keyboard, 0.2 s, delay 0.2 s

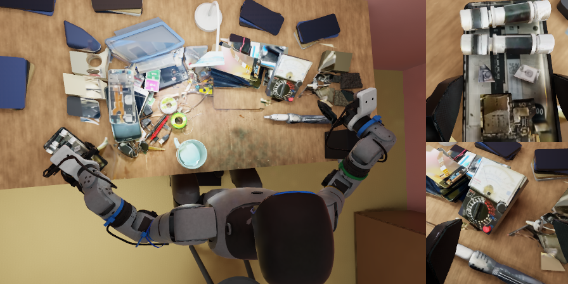R 472 677 151, -34 60 72, 92 5 39, 82. L -237 815 -9, -51 75 43, 67 3 75, 77. Camera 858, 19 98 4, 98 -19 0

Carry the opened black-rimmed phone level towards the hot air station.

L> d23 r11 w18 e9 x17
